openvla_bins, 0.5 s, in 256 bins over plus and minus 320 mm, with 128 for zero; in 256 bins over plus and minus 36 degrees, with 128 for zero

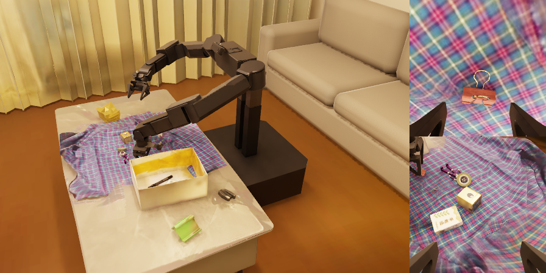R -393 -222 2127, -29 87 -39, -94 -19 28, 76. L -308 111 1907, 0 82 57, -19 56 -80, 58. Base. Camera 1200, 0 -83 -56

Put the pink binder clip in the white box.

128 128 128 128 128 128 196 128 135 132 126 128 127 136 128 128 128
